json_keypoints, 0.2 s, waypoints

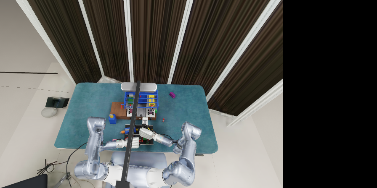R 367 -42 147, 69 3 -72, -5 100 0, 40, tips -23 94 112, -39 127 134, -34 77 77, -48 82 64, -65 80 58. L 251 42 57, 26 1 -97, 1 -100 0, 51, tips -4 92 124, 11 132 148, 13 82 72, 32 78 72, 49 80 66. Camera -93 -35 1273, 56 3 -82, 5 -100 0
{"right": {"points": [284.6, -46.5, 233.9, 368.9, -72.7, 147.2, 365.9, -12.3, 147.1], "thumb": [-23.0, 94.0, 111.8], "index": [-39.3, 127.3, 133.7], "middle": [-34.3, 77.5, 77.0], "ring": [-47.6, 81.6, 64.5], "little": [-65.2, 80.3, 58.1]}, "left": {"points": [220.3, 41.3, 172.6, 251.7, 6.6, 56.6, 250.8, 77.4, 56.8], "thumb": [-4.2, 92.0, 124.3], "index": [11.5, 131.8, 148.4], "middle": [13.1, 81.7, 71.5], "ring": [32.4, 78.5, 72.2], "little": [49.3, 80.1, 65.6]}}

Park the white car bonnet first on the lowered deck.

{"right": {"points": [307.1, -24.1, 235.2, 390.9, -42.9, 148.4, 388.7, 2.2, 148.3], "thumb": [-23.1, 93.8, 112.0], "index": [-39.3, 126.7, 133.6]}, "left": {"points": [220.4, 41.1, 172.8, 251.8, 3.0, 56.7, 250.8, 80.7, 56.9], "thumb": [-4.3, 92.7, 123.6], "index": [11.5, 131.7, 148.4]}}
